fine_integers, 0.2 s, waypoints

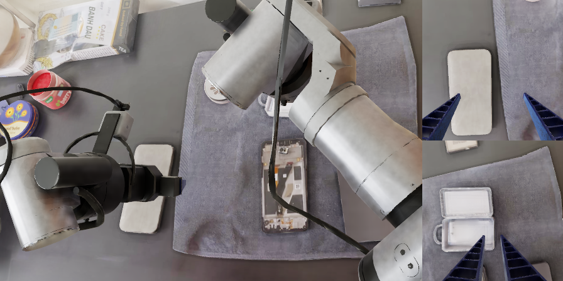R 473 -112 48, 35 -4 -94, -14 -99 -1, 27. L 335 169 46, 36 -3 -93, -10 -99 -1, 101. Camera 134 -217 709, 35 37 -86, 7 -93 -37
47282,-11151,4817,30662,-2263,5615,2697,33472,16905,4582,30719,-1567,5706,10057

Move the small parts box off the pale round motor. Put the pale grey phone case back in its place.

47212,-11166,4720,30613,-2142,5588,2628,32945,18665,4194,30705,-1584,5682,10101
